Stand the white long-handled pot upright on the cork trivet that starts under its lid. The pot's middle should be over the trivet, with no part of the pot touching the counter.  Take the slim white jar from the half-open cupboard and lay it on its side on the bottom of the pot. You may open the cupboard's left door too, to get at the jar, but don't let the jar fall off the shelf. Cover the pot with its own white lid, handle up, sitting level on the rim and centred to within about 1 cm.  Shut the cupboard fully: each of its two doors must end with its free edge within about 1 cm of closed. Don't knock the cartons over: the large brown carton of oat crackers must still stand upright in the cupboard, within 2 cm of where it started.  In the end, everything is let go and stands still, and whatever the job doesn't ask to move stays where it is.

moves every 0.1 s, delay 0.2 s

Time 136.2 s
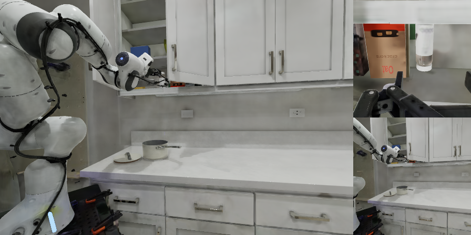C502 R460436499526500597403499526082e411446339

R502502497
R502503497
R501503498
R499504498
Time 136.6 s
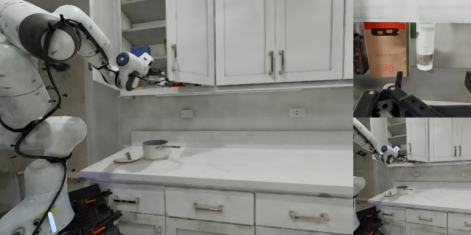C502 R461435499526498597403500526082e412446339

R498503498
R498503497
R498502497
R498501497
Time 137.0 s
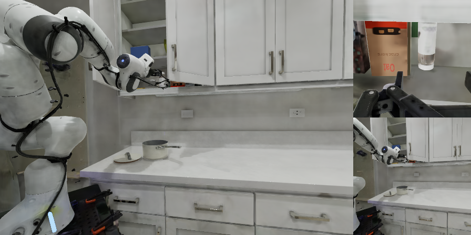C502 R462436499526497596404501526082e413447340

R499500498
hold
hold
hold
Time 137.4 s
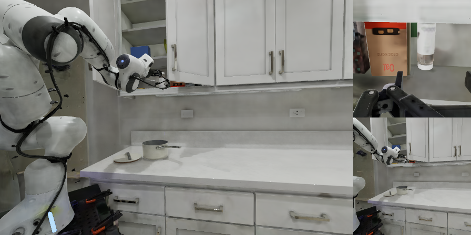C502 R461436499526496597403500526082e414447339

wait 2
R503500516
R506499530
R509498541
R514494549
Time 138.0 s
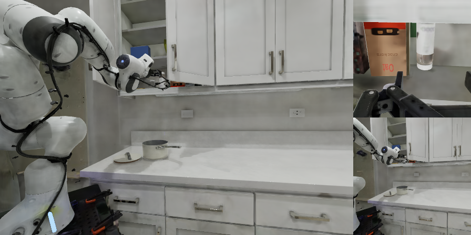C502 R461437499525497597403500525082e414447340

R517491553
R518490552500503499500
R519488552500503499500
R520487551501504499500
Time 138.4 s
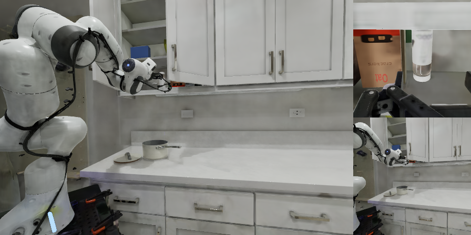C502 R462438512523498597403499523082e420446351

R520486547501504499500
R516486535501504499500
R515485529502504500500
R514485524502504500500
